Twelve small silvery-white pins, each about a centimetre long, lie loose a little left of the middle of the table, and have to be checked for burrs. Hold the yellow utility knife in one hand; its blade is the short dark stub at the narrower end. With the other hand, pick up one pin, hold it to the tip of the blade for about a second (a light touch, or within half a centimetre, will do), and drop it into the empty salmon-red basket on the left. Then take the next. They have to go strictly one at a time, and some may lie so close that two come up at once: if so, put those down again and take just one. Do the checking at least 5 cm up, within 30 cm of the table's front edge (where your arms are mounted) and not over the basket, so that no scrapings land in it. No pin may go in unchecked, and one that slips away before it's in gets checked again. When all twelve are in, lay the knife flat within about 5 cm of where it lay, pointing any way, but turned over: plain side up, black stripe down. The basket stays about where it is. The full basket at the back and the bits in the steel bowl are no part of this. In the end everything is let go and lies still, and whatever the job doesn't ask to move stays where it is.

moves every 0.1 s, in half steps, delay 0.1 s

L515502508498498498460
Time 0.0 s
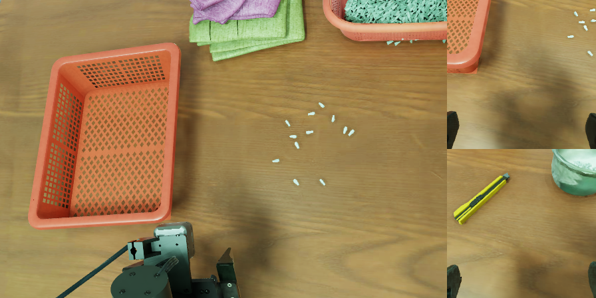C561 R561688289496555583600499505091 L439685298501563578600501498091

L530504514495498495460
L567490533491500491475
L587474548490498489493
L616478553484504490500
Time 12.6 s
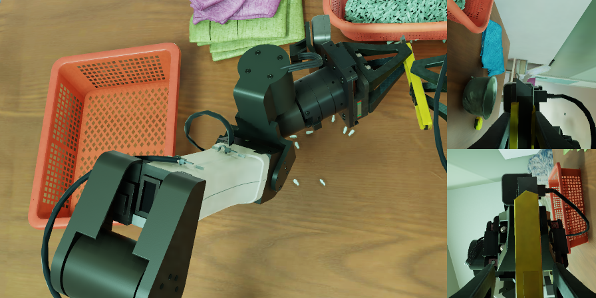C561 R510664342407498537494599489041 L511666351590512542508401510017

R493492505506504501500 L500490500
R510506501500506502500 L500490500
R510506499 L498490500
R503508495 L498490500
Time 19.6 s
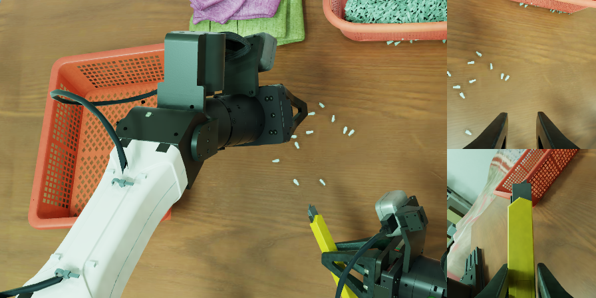C561 R477686294410519540543560567020 L475673339548578540587462469021

R372510512600512438490 L439586512502608601500
R386498526584512452490 L437592511489614596500
R420486537551512477490 L447596511478622586500
R442480534525510492490 L453598511468628575500
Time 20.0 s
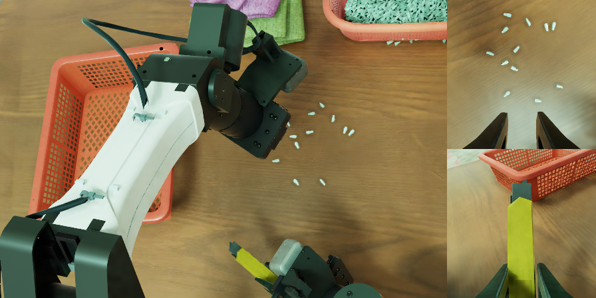C561 R457692293418528550554507584020 L465685338520596518570498429021

R484488528510510501490 L456604506474592548500
R509496523505510503490 L460608500483554525500
R512496514503506504490 L478584489488530512500
R507498509 L492570471483520510500
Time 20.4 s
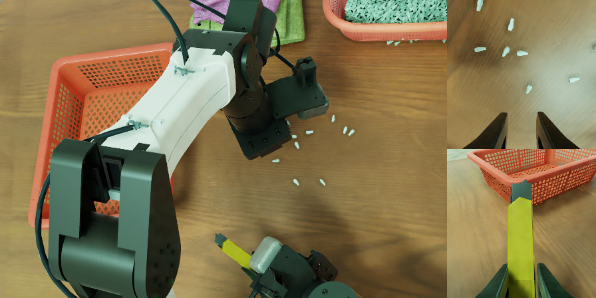C561 R455693297422527556558499582020 L461697341503600505535504406021

R501496506 L494558475485514508500
R498494502 L493550479487510508500
R498494502 L493546477485508508500
R498494502 L493542477485506506500
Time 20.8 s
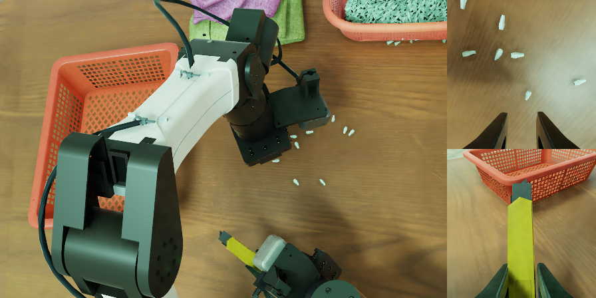C561 R455693297422527556559499581019 L461701341503600505530504405021

R498494502 L493540477485506506500
R498494502 L493538479487504506500
R498496502 L493538479487504508500
L491538477485504508500
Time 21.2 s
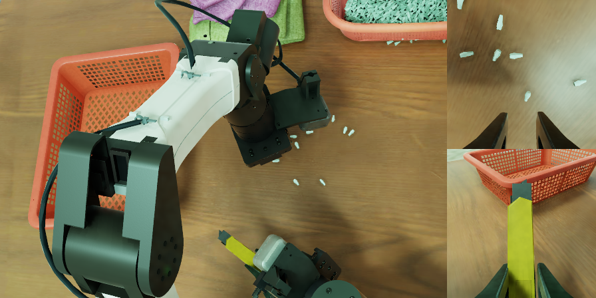C561 R455693297422526557559499581019 L461702341503600504530503405021

L491536479485504508500
L493536479485504506500
L493536479485504506500
L493536479485504506500
L491536479487504506500
L491536479487504508500
L493528481489504506500
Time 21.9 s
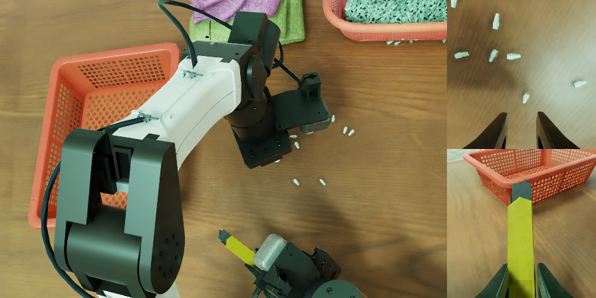C561 R455693298422526557559499581019 L461703340502600503530502404021

L494522485491504505500
L496522484491504505500
L494522485491502505500
L496522484491502505500
L496522484490502503500
L496522484490502503500
L496522484490502503500
L494522485491502505500
L494522485491502505500
L496518488492502503500
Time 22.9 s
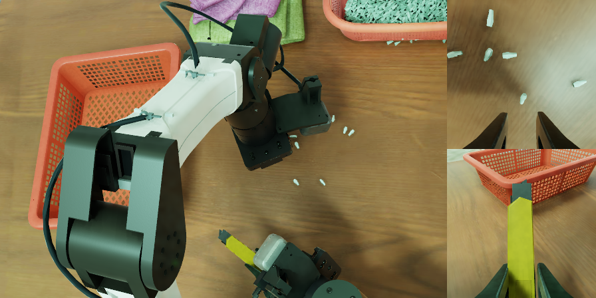C561 R455693298422526557559499581019 L461704340501600502529501404021

L496516488492502503500
L496514488494502503500
L506514513500502502500
L515512538504502499500
L510526517498502502500
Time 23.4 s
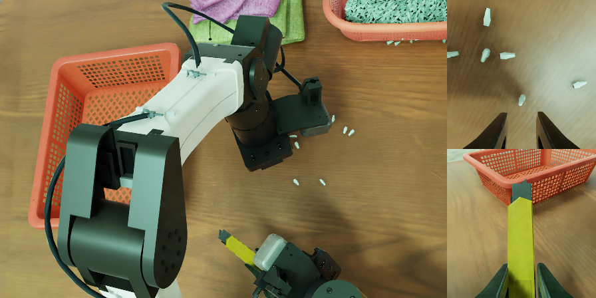C561 R455693298422526557559499581019 L461705340501600501529500404021

L501534496494502503500
L498526486494502503500
L496524484492502503500
L496520488494502503500
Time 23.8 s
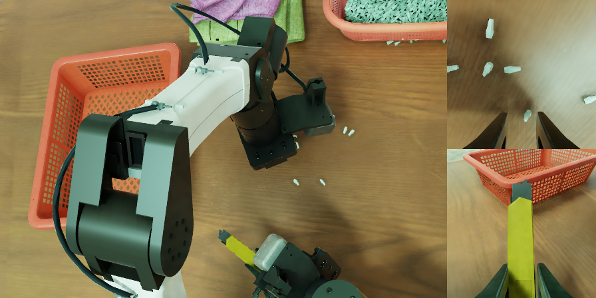C561 R455693298422526557559499581019 L462708341501600501529500404021

L499518490494502503500
L499516492
L499516492
L499514492
L499514492
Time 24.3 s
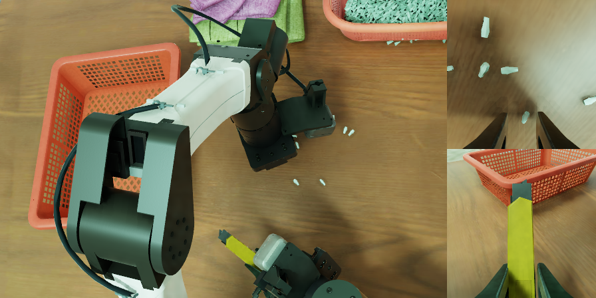C561 R455693298422526557559499581019 L462709340501600500529500404021

L499512492
L499512492
L497512492
L499512492
L499512492
L499512492
L499512492
L499512492
L497512492
L497508494
L497504496
L497504496
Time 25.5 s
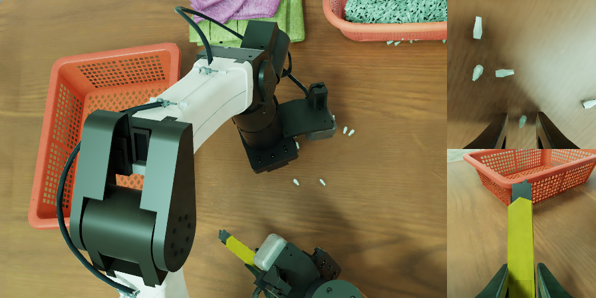C561 R455693298422526557559499581019 L462710340500600499528499404021

L498504498
L497504496
L497504496
L499504496
L497504496
L497504496
L497504496
L497504496498500500479
L497504496498500500479
L499504496498500500495
L499502496
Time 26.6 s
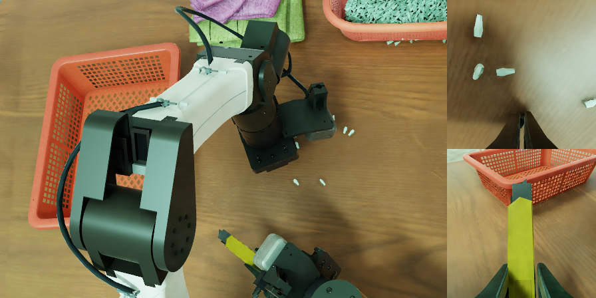C561 R455693298422526557559500581019 L461710340500600499528499404004

L499502496
hold
L501456506506494497497
L504408516512488496497
L484382484510464497497
L468362470514440498497
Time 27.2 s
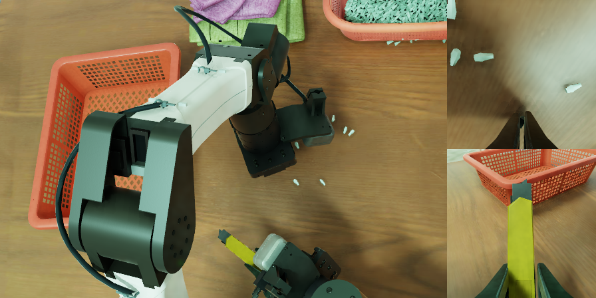C561 R455693298422526557559500581019 L460707336498600493530494405004

L460356441514424498497
L455368421512414498497
L452386404510410499497
L451398396510408499497
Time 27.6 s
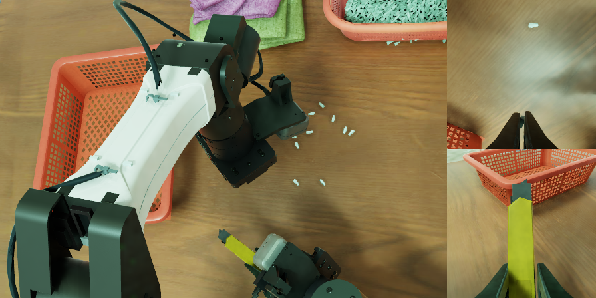C561 R455693298422526557559500581019 L455685324499600495558497419004

L450430400510434499497
L453456410510460499497
L466484444510480499497
L476500475514488496497
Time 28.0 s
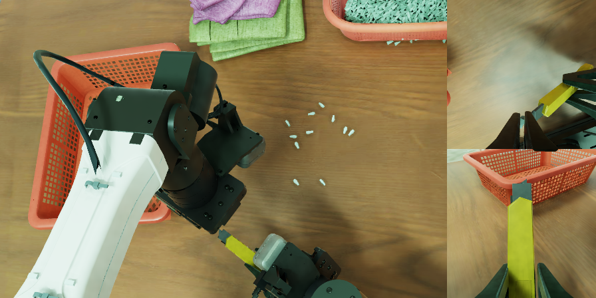C561 R455693298422526557559500581019 L448675307499600498579499438004

L493514493506494497497
L504520497498500500497
L504512501
L502506502
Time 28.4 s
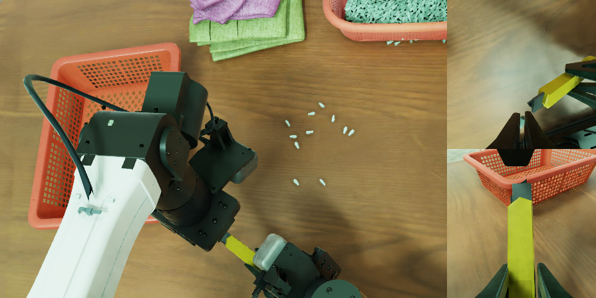C561 R455693298422526557559500581019 L446677304499600498580499440004

hold
L502496502
L502496502
L502496502
L500496502
L500496502
L500496502
L500496502
L500496502
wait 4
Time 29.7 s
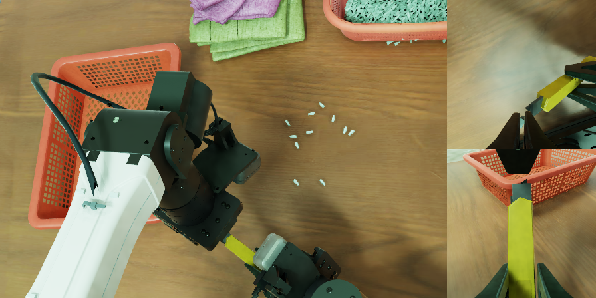C561 R455693298422526557559500581019 L447678304499600497580499440004

hold
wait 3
L503486506502500500497
L505470509504500499497
L508488511502496500497
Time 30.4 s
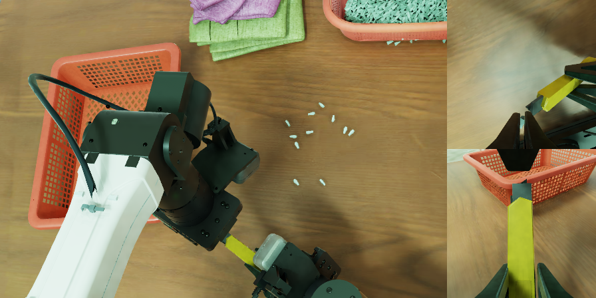C561 R455693298422526557559500581019 L447677304499600498580499440004

L512508512502492500497
L509514507500498500497
L504516501498504500497
L502512498496506501497
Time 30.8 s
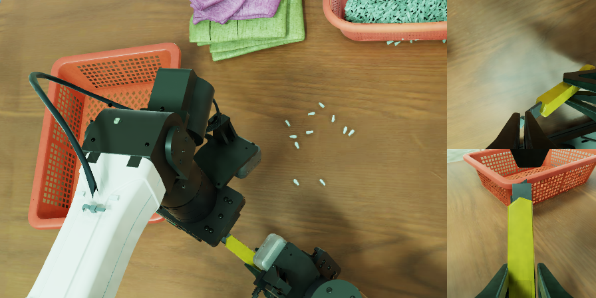C561 R455693298422526557559500581019 L448677305500600500581500442004

L502510498496506501497
L502508498496504501497
L502506498496504501497
L502506498496504501497
L502506498496504501497
L502506498496504501497
L502506498496504501497
L502506498496504501497
L502506498496504501497
L500506500
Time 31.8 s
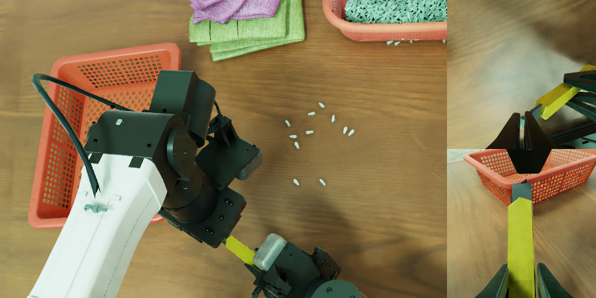C561 R455693298422526557559500581019 L448678305500600500581500442004

L500504500
hold
hold
hold
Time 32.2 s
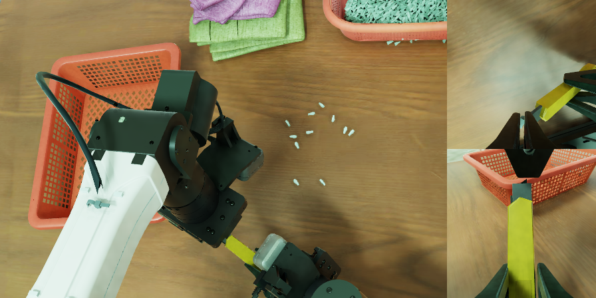C561 R455693298422526557559500581019 L448679305500600498580499441004

L500498500
L502498498
hold
L502500498
hold
L500502498
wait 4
L500500500500490500497
L502500500500478500497
L502500500500474500497
L500500500500472500497
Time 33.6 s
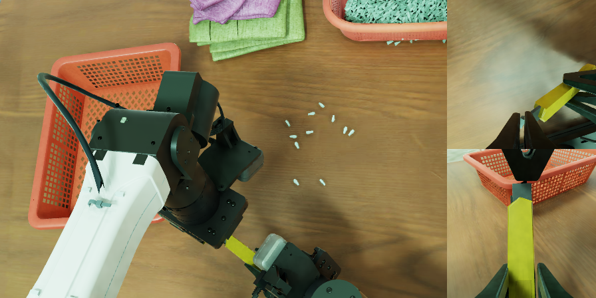C561 R455693298422526557559500581019 L448679305499600498582499443004

L500500500500472500497
L500500500500474500497
L500500500500474500497
L500500500500474500497
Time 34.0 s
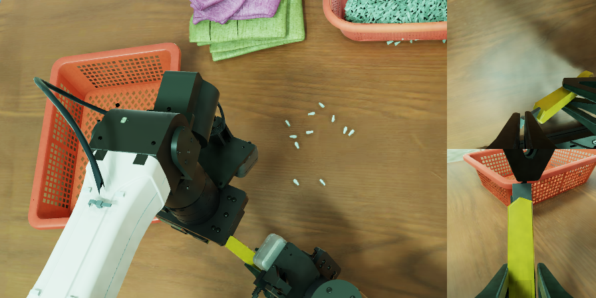C561 R455693298422526557559500581019 L448679305499600498588500453004

L479474511502476500497
L459450522504480499497
L421450555512476498497
L393462589518476500497
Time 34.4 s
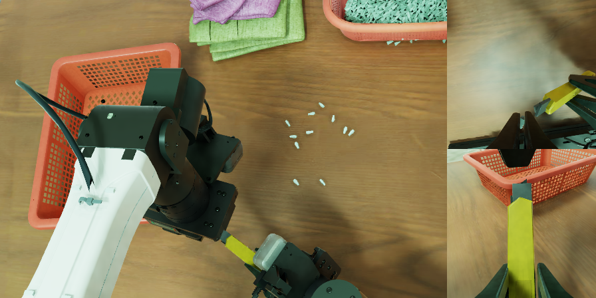C561 R455693298422526557559500581019 L444676306499600497593500464004

L373496590512476500497
L367516589508478503497
L370538579504478501497
L373552576504478501497
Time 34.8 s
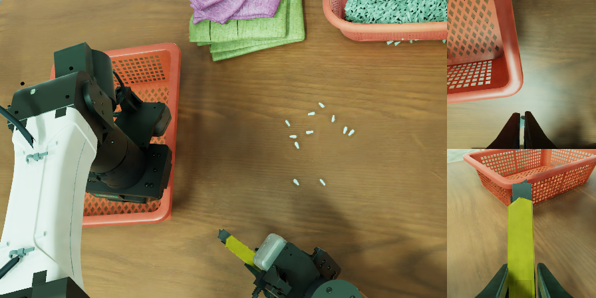C561 R455693298422526557559500581019 L424678319499600502598501482004

L401574546498486500497
L428590516494494497497
L456570500494500497517
L474556489494502497517
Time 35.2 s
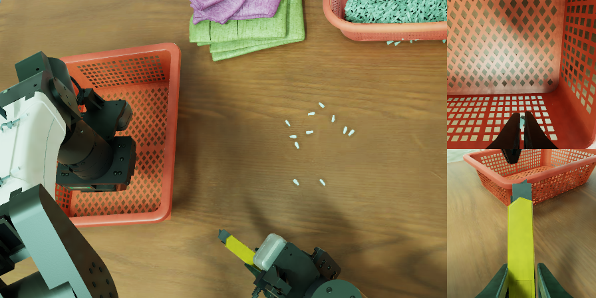C561 R455693298422526557559500581019 L408692327499600501600501491006

L495480507502504502512
L507416521511506505500
L535376537513492504500
L559354561521476507500
